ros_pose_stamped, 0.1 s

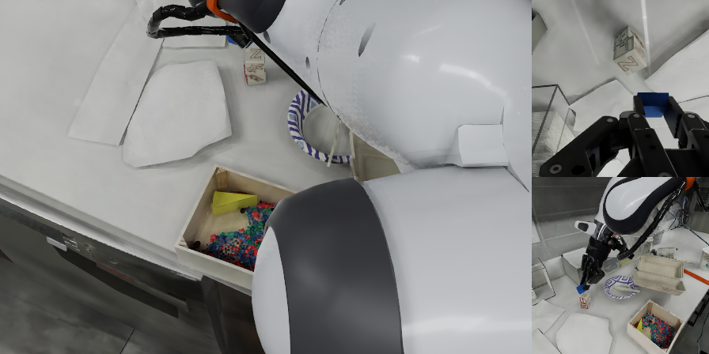R 675 279 130, 22 39 -89, -90 43 -3, 26. Camera 91 133 799, 47 10 -88, 20 -98 0
pose: {position: {x: 0.6747, y: 0.2793, z: 0.1301}, orientation: {x: -0.522, y: 0.822, z: 0.110, w: 0.202}}
gripper: {position: 0.0258}

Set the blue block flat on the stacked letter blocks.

pose: {position: {x: 0.6855, y: 0.2631, z: 0.1145}, orientation: {x: -0.468, y: 0.805, z: 0.184, w: 0.315}}
gripper: {position: 0.0004}
